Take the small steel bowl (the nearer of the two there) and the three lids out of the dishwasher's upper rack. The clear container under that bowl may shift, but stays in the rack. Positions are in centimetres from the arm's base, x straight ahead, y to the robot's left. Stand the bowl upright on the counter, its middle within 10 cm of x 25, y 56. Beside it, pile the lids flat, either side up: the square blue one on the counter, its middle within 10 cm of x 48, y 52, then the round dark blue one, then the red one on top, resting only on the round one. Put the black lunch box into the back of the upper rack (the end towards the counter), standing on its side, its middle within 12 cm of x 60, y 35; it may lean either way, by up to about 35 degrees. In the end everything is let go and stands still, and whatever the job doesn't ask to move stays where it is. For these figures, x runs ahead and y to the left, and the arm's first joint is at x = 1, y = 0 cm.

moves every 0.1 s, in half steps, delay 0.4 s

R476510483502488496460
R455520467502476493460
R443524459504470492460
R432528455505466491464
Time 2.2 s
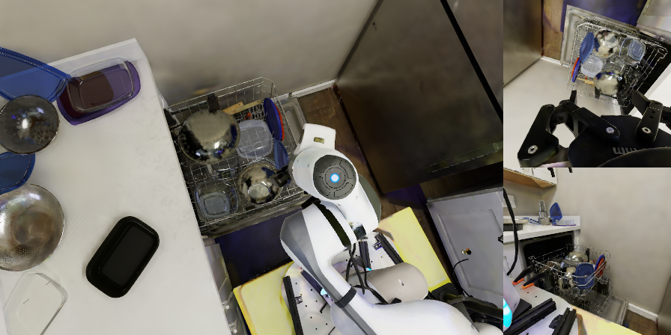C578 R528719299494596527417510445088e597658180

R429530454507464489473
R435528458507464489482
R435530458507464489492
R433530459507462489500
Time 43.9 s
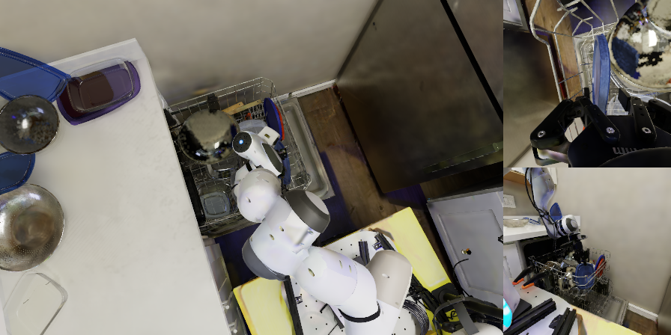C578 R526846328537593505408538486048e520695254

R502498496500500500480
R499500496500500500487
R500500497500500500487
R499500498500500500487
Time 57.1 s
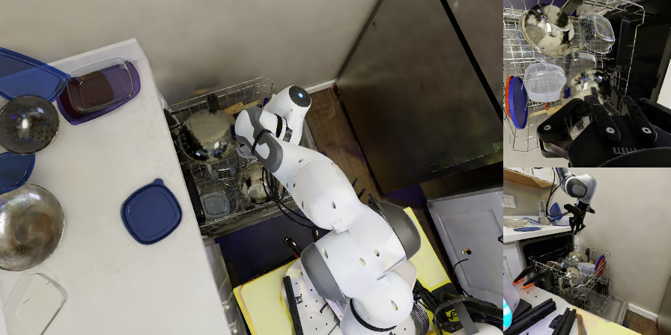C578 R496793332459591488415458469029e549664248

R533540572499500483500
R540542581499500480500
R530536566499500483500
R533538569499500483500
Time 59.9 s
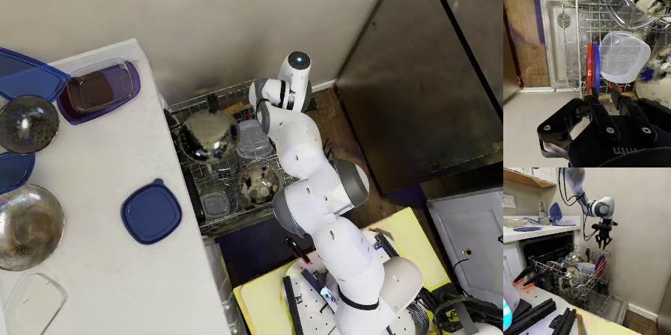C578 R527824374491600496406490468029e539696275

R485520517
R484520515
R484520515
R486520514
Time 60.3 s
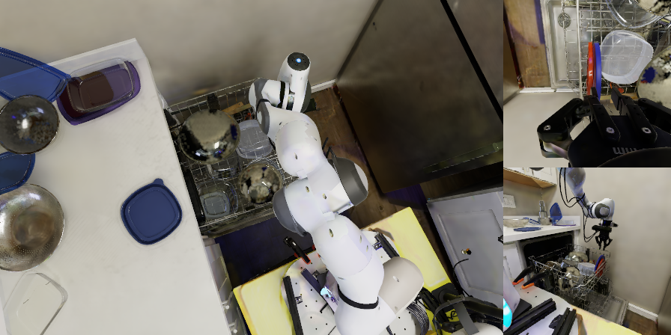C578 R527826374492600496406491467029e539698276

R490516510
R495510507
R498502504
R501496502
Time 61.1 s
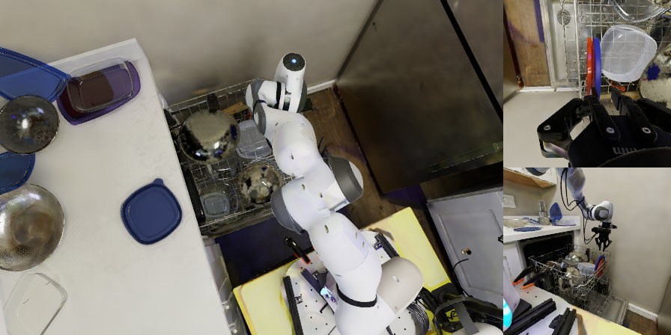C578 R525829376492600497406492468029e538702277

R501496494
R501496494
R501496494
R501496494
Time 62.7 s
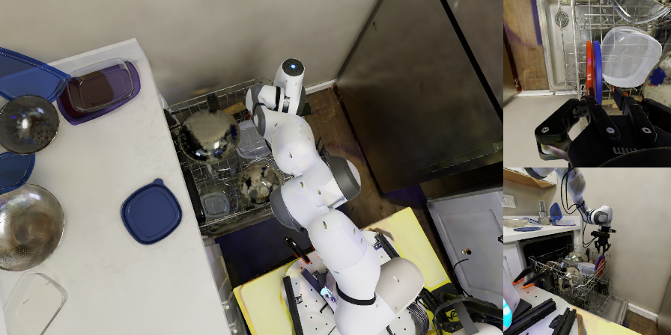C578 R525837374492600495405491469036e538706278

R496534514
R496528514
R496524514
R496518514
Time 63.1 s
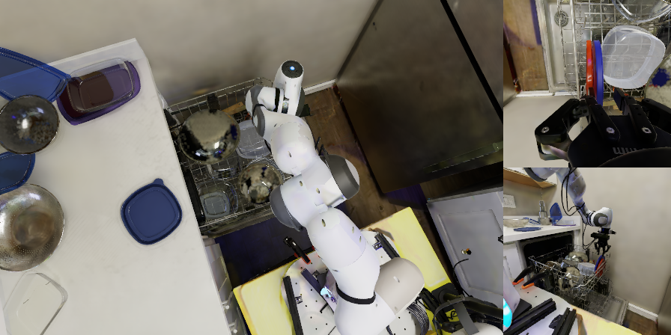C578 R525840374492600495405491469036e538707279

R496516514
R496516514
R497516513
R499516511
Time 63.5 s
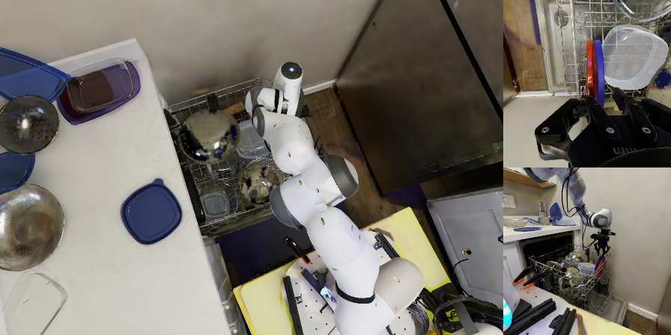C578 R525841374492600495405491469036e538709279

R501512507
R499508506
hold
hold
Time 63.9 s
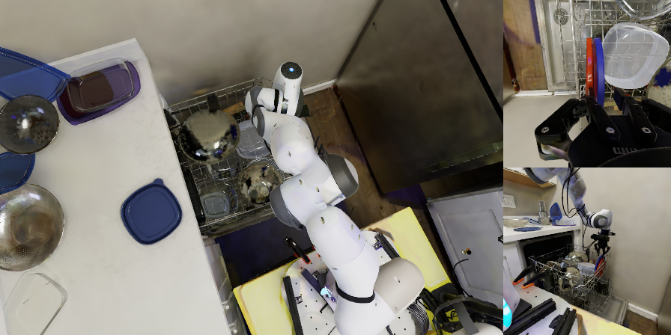C578 R524842375492600496406491468036e538710280

R499496498
R500496497
R500496497
R500496497
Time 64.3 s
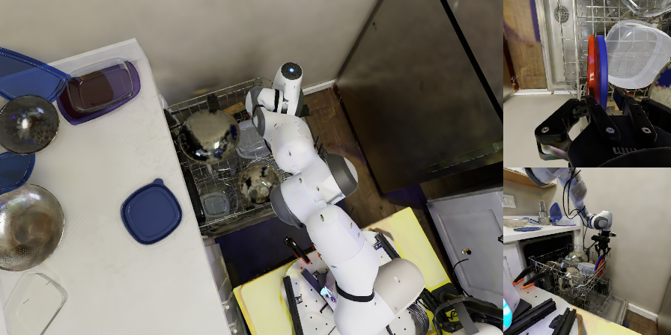C578 R524844376492600497406491468036e538711281

R500498497
R500498497
R500496497
R500496497
R500498497498500501464
R500498497498500501464
R500498497498500501467
R500498497498500501476
R499498496498498501485
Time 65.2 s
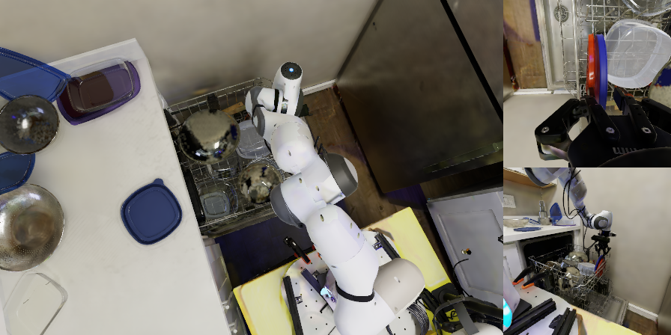C578 R524844376492600497406491467034e539711281

R498496494498498501489
R498496494498500501489
R498496494498500501489
R498496494
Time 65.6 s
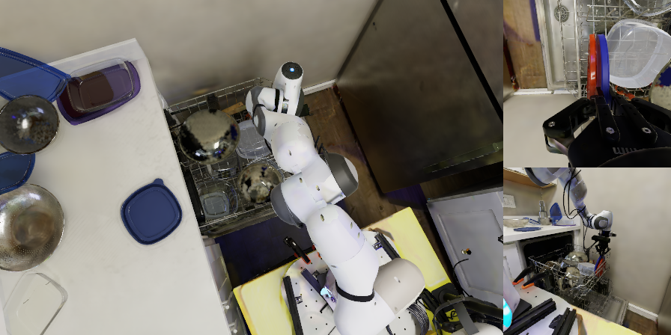C578 R524844376491600497406491467012e539710281

R498496494
R499496496
R498496494
R502448496
R506402498
R510358500
R516332497
R521326491
R520332484
R504346461494502502490
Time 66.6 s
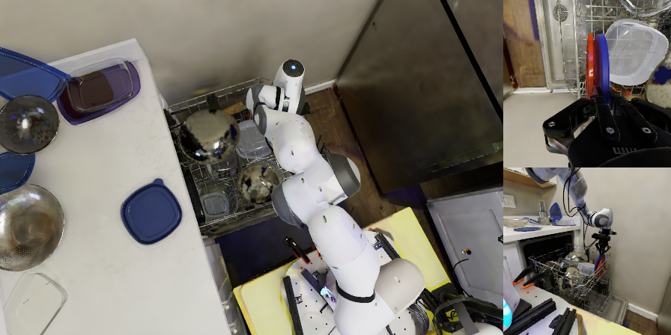C578 R524835377489599497406489467012e540705279

R497358443492504509490
R482382414486506521490
R472402393484506531490
R466426391484504534490
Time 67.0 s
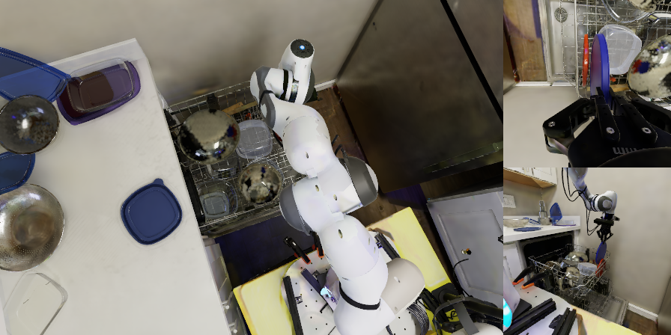C578 R524808378486599496408486465012e545690274

R465444397487504534490
R468456407488504533490
R484474436491504523490
R485474440491504523490
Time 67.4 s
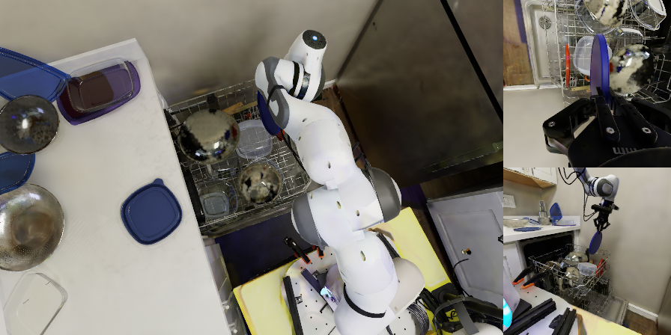C578 R517789364469594488411467467012e551675265

R482472440491504523490
R477466434489504527490
R486474452491504520490
R487470449491506520490
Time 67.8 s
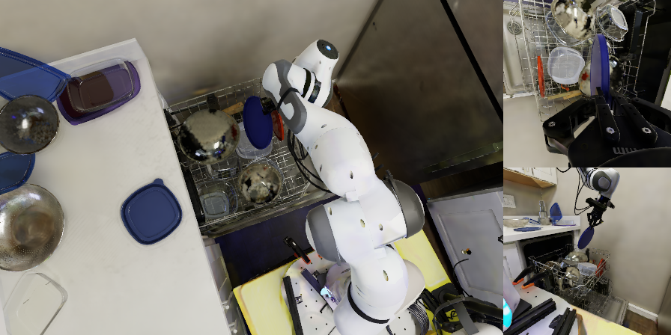C578 R512783353457589484417454469012e556668259

R483468444491506523490
R475466435489506527490
R486476452491506520490
R488474450489506522490
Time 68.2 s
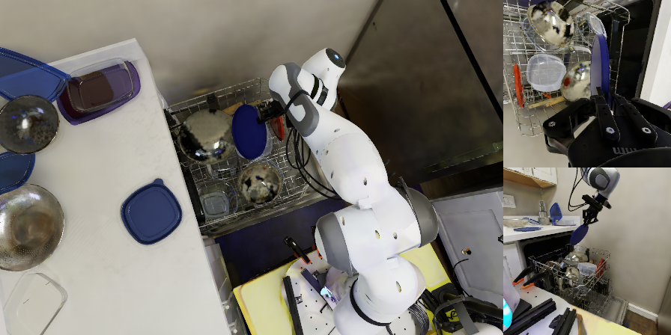C578 R507778344446581479424442471012e559664255

R485470447489506524490
R479466440487506529490
R489478458491506520490
R486478455491506520490
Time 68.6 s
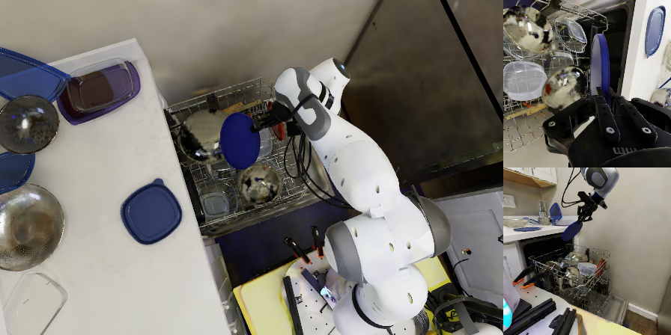C578 R501772333434571474434429474012e563660251

R480476450489508522490
R472472440487508526490
R482480456490506519490
R478484454488506517490
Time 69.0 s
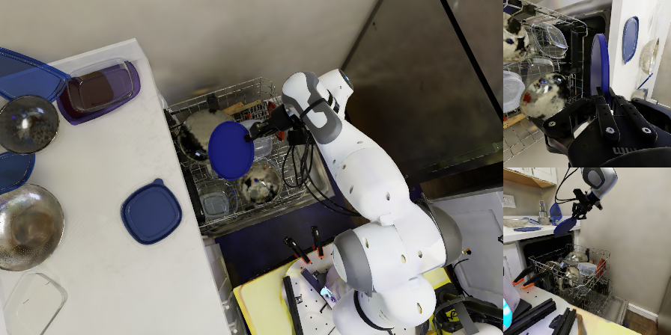C578 R496766324425559471445420478012e566658247

R472486453490506519490
R461486446488508520490
R471494459490508516490
R467498460490506513490
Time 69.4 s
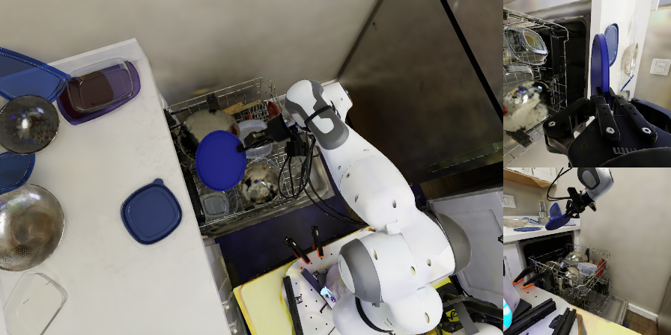C578 R489761314418548468456412482012e567656243

R460500458490506513490
R451502452489506514490
R460506463490506510490
R455514464491506508490
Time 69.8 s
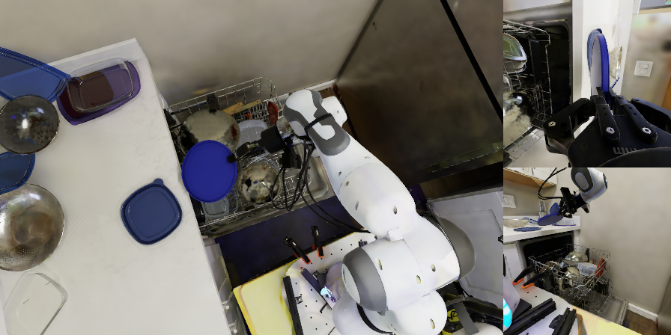C578 R482758305413537467466407485012e568655241

R449518466492506506490
R440522461492506506490
R453524474493506504490
R450534476494506502490
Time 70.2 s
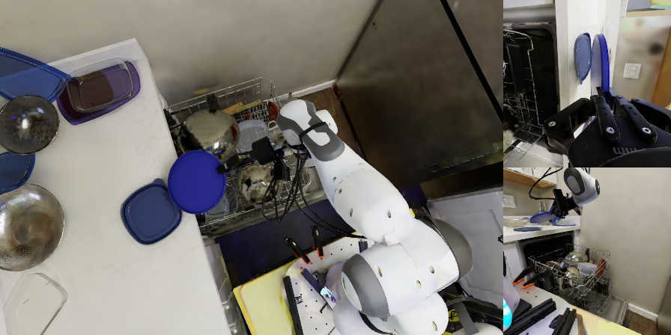C578 R475757298411530466473405488012e567655240

R444542482494508499490
R434552479496508498490
R444554489496506495490
R441558488496506495490
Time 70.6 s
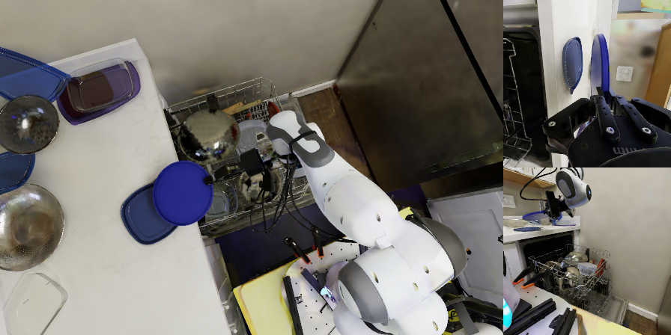C578 R465756288409522465480402490012e564655239

R437560489496506495490
R427562487496508495490
R438558494495506494490
R440564500496506493490
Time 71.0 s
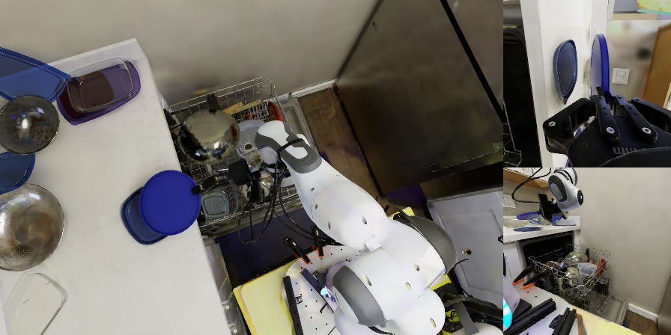C578 R457758282408519464483402491012e561656239

R447566507496506493490
R450568512496506493490
R455568514496506493490
R465562521498506491490
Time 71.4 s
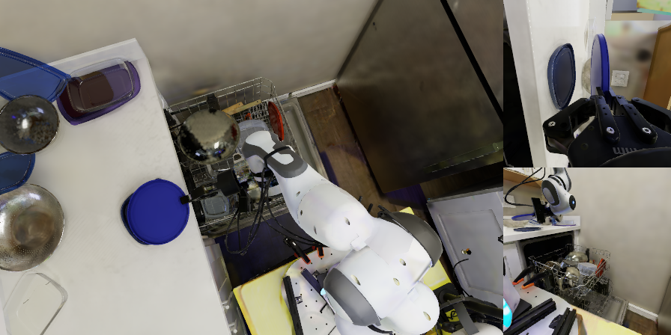C578 R447761275408516465486401493012e557658241

R473564524498506491490
R480562526500506490490
R483562527500506490490
R482562525498504488490
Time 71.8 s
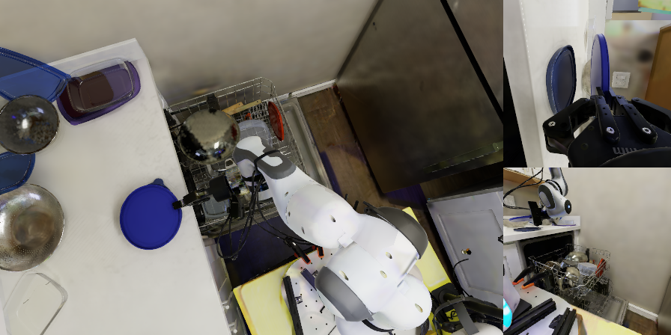C578 R442764273408514465487401494012e553660242

R482562525498504488490
R481562524498504488490
R483562524500506490490
R485556525498506491490
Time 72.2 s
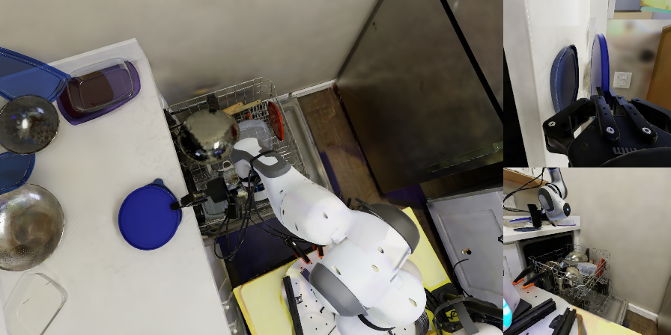C578 R441767273407514465487401493012e551661244

R487552526497506490490
R490548526497504490490
R490544526500504490490
R490542526500504490490
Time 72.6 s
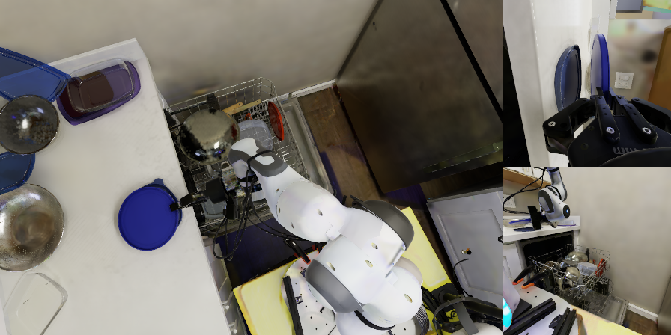C578 R440769272407514465487401493012e550662245

R492542525500504490490
R492538522498504491490
R494528515496504493490
R496516511496502495490
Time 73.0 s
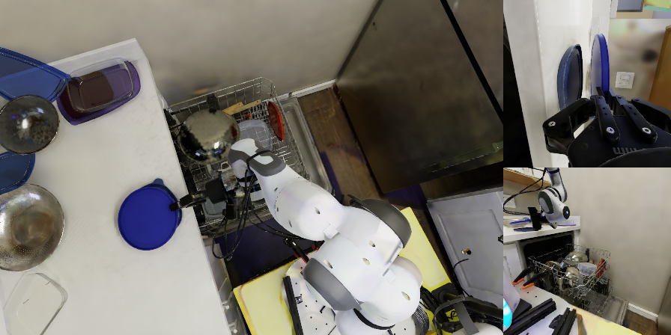C578 R440770273407515465487401493012e549663246

R499504506
hold
R504496499
R503496497
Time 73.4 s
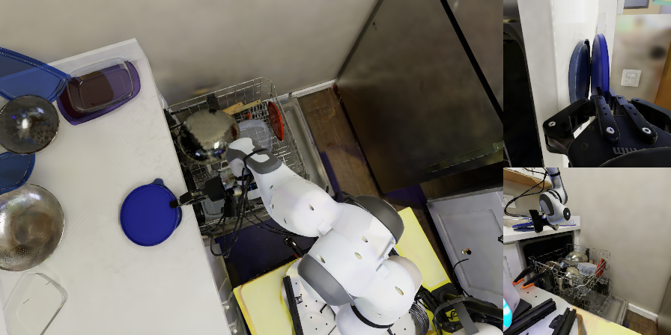C578 R438775275407517467484402494012e547665248

R505496496
R505496496
R505496496
R505496496
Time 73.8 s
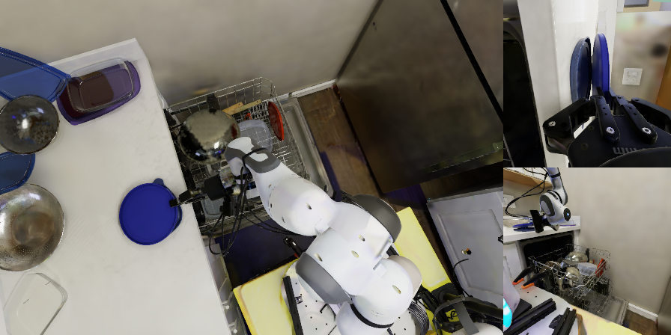C578 R438775276407518467483402495012e546666248

R505496496
R505496496
R502498496506500488517
R501498494510500474517
R499502493514498460517
R497496490517498455508
R499492493517498455500
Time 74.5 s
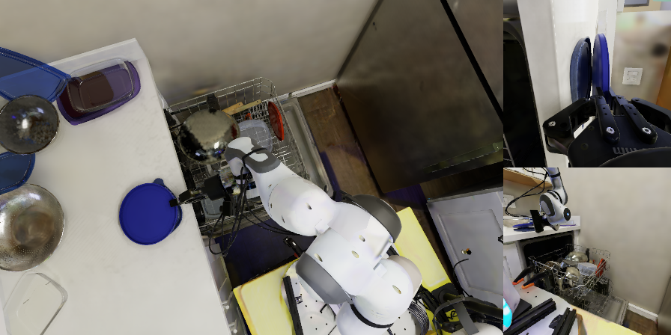C578 R438776276407519467482402495012e547665246

R501494494517498455500
R517498502514498457500
R532504507514498460500
R553502524509498470500
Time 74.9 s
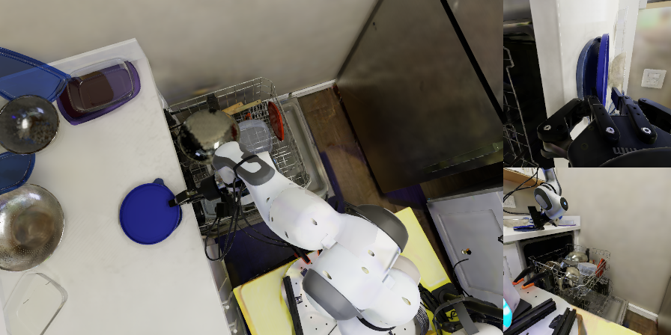C578 R439777276415542470460409487029e549661241

R569498534507498477500
R584498540503498482500
R571500527501498489500
R574500527501498489500
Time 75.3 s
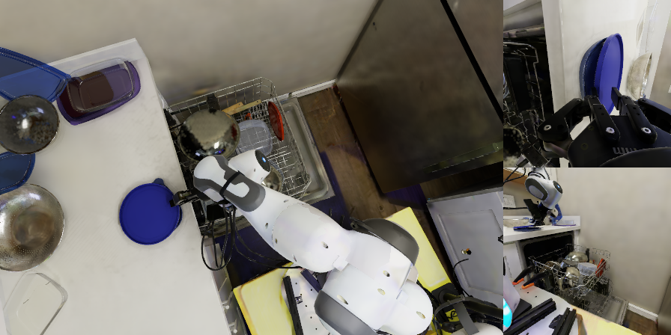C578 R443776279427563475440423479028e553657235

R576502526500496487500
R582502531500496487500
R566502521500496490500
R566508524497496490500
